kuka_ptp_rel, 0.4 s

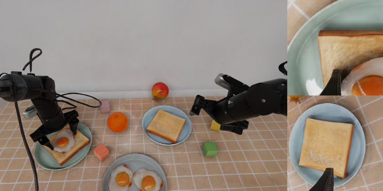R joints 18 90 -54 2 30 40, 356 -175 137, 48 17 -86, -28 -90 -33, 96. L joints -1 116 -73 0 53 -48, 362 290 30, -2 1 -100, 72 -69 -2, 75. Camera 18 22 544, 73 -1 -68, -1 -100 1

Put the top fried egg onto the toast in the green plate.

R: GRIP(96.8)
L: PTP_REL {A1 0.17, A2 -0.25, A3 -0.15, A4 -0.30, A5 0.21, A6 0.30}
L: GRIP(87.6)
